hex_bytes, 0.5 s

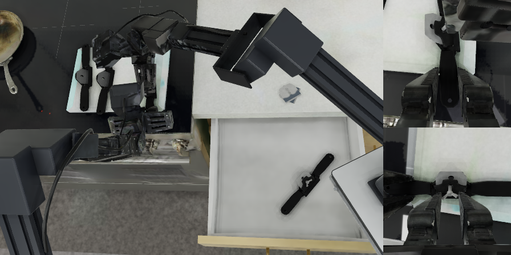R -241 797 442, -28 96 -4, -11 1 99, 22. L -241 822 378, -3 68 73, 100 0 4, 24. Camera 850, -15 92 36, 99 16 0

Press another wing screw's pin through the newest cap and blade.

81E80D85D800800800B4E800800800800800800D1C
